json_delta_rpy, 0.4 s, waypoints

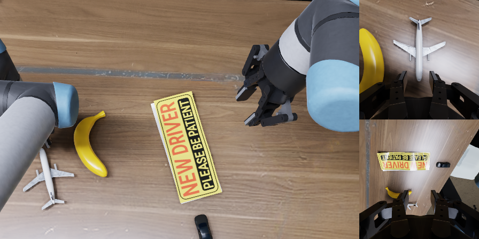R 341 -109 354, -10 33 -94, -96 -28 0, 38. L 370 335 68, -32 -12 -94, -33 94 0, 38. Camera 37 2 1025, 38 1 -92, 1 -100 0

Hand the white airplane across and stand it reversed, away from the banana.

{"right": {"position": {"x": 0.1, "y": -0.1, "z": 0.1}}, "left": {"position": {"x": -14.5, "y": -4.5, "z": -40.9}, "rotation": {"roll": 0.0, "pitch": 0.1, "yaw": -0.1}}}
